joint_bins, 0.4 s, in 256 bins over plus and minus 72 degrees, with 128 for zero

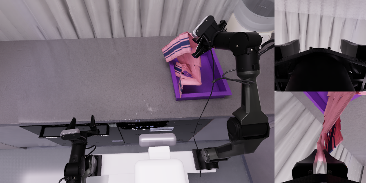R joints 3 92 -117 15 69 -49, 414 -225 354, 76 26 -60, -58 68 -44, 12. L joints 1 1 2 -3 11 -3, 185 300 98, 99 1 -13, -3 99 -10, 86. Camera -86 43 817, 50 -1 -87, -5 -100 -2

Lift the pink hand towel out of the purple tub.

128 128 128 128 128 128 0 128 128 128 128 128 128 255
